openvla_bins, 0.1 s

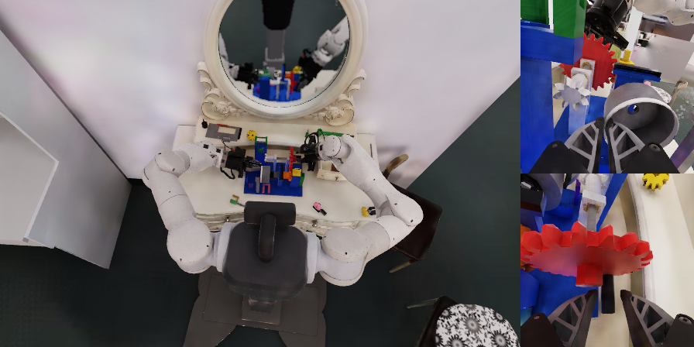R 171 -73 1331, -50 9 86, 7 -99 14, 29. L 7 -26 1320, 96 22 18, -7 78 -62, 1. Camera 1242, 1 -47 -88

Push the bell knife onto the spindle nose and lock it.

127 128 129 128 128 128 86 128 128 128 128 128 128 0
